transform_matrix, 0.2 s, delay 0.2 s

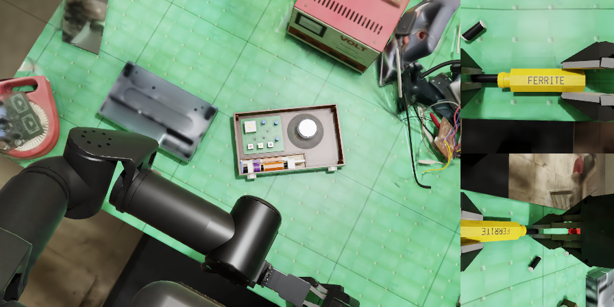R 168 -144 21, -1 79 -61, 100 1 0, 25. L 166 -22 23, 1 -9 -100, -100 -2 -1, 9. Camera 202 35 1059, 14 8 -99, 48 -88 0
right matrix: -0.006 1.000 -0.009 0.168 0.613 0.010 0.790 -0.144 0.790 -0.001 -0.613 0.021; gripper: 0.025
left matrix: 0.021 -1.000 0.007 0.166 -0.995 -0.022 -0.093 -0.022 0.093 -0.005 -0.996 0.023; gripper: 0.009

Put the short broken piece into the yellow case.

right matrix: -0.006 1.000 -0.008 0.167 0.613 0.010 0.790 -0.144 0.790 0.000 -0.613 0.021; gripper: 0.000
left matrix: 0.023 -1.000 0.004 0.165 -0.995 -0.024 -0.093 -0.038 0.093 -0.002 -0.996 0.023; gripper: 0.000
